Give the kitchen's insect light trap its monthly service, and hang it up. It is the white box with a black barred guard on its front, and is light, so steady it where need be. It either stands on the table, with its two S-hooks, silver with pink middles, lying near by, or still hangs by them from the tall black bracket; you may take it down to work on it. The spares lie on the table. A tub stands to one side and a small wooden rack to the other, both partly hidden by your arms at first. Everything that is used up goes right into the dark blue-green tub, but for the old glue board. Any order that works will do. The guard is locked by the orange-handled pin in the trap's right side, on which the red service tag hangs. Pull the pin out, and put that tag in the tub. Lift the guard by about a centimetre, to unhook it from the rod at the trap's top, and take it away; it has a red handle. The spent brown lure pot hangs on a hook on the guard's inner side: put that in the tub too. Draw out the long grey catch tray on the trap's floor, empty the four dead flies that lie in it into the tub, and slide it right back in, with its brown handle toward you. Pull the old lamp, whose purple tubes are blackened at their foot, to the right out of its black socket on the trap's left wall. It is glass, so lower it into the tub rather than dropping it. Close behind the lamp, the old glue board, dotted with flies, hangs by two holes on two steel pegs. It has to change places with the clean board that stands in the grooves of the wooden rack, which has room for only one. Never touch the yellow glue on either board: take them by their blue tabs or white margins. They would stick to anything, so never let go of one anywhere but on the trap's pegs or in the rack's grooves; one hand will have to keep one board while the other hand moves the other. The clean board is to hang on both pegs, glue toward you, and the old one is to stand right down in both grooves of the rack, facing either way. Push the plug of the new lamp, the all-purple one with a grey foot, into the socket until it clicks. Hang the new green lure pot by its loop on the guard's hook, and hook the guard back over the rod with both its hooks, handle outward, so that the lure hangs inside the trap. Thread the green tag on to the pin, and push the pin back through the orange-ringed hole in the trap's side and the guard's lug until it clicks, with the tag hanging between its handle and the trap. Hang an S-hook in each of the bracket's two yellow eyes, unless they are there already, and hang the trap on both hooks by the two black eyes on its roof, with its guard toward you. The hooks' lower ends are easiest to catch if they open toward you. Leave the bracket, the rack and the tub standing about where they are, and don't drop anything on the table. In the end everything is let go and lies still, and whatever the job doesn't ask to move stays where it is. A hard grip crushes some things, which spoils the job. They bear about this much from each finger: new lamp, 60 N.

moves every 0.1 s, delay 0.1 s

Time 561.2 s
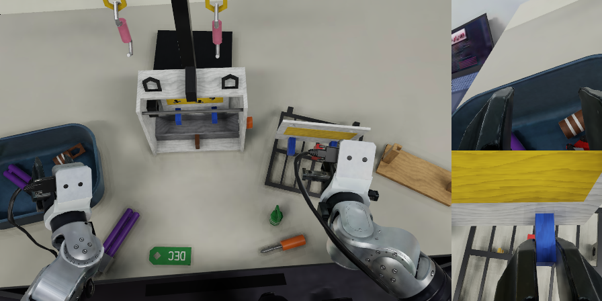C565 R542648319508548587599503489010e570634250 L430648317459516590582550529037e431638236

R466495504504493499492 L509494495506504511500
R457493505505490499492 L513493495506505513500
R472496502503494498492 L508493497505503509500
R472497502503494498492 L509494496505503509500
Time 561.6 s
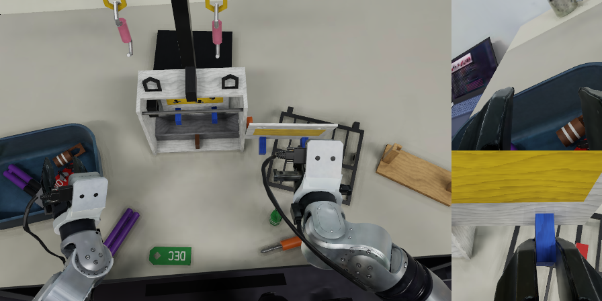C565 R531646320501544590600502498010e565637255 L434647316463507593577558527037e431638235

R466496503504493499492 L512493496506504511500
R457493504505491499492 L516493495506505513500
R471496503504494499492 L510495496504504509500
R487498501502497499492 L515494496506505511500
